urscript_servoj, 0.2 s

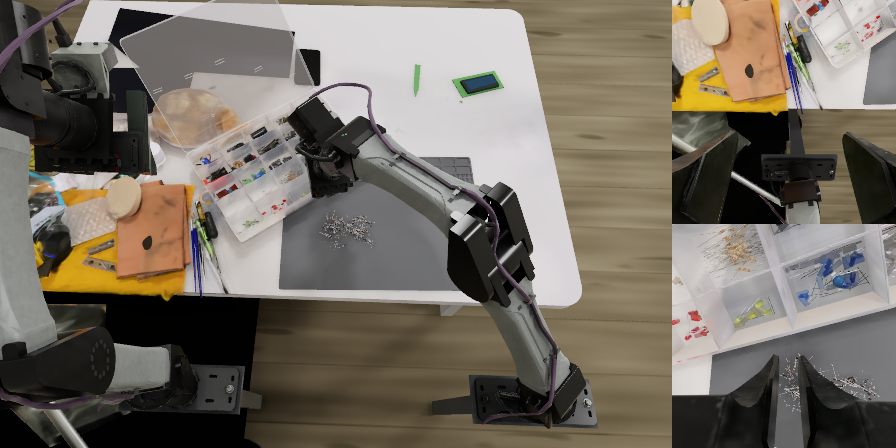R joints 45 138 122 -50 5 30, 379 78 62, 36 23 -90, 28 -95 -14, 15. L joints 11 85 109 -87 6 9, 271 349 314, 46 -1 -89, 1 -100 1, 87. Camera -38 33 814, 42 2 -91, 4 -100 0
servoj([0.7895, 2.4052, 2.1312, -0.8669, 0.0857, 0.5162]) # right
rq_move(210) # right
servoj([0.1845, 1.4809, 1.9073, -1.5238, 0.0978, 0.1522]) # left
rq_move(0) # left

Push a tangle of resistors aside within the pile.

servoj([0.8312, 2.3626, 2.1941, -0.9903, 0.1777, 0.8178]) # right
